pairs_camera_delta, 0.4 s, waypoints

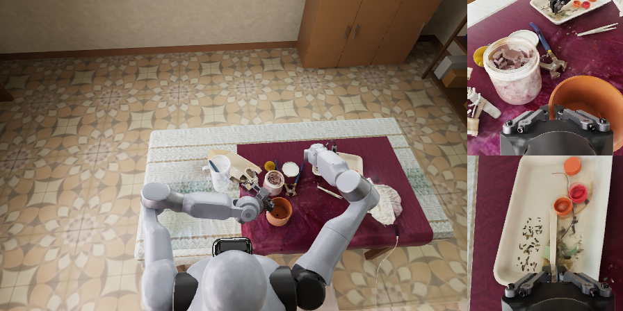R 483 57 1481, 35 22 91, -2 97 -23, 8. L 189 223 1302, 47 6 88, 69 60 -41, 9. Camera 1281, 0 -55 -83

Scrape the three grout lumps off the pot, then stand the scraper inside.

R: position x=+2 y=-19 z=-24 rotation rx=+0.3 ry=+0.1 rz=+0.0 grip=-8 | L: position x=-1 y=+1 z=+3 rotation rx=+0.4 ry=-0.3 rz=-0.3 grip=-9
